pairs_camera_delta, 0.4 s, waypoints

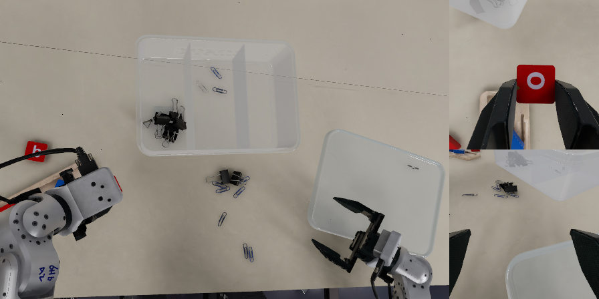R 185 129 703, -86 -51 4, 51 -83 22, 82. L -181 62 604, 34 -19 92, 44 90 2, 30. Camera 700, 25 -11 -96

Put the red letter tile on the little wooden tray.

R: position x=+0 y=+0 z=+0 | L: position x=-52 y=-19 z=+33 rotation rx=-1.0 ry=-2.0 rz=-3.7 grip=-30
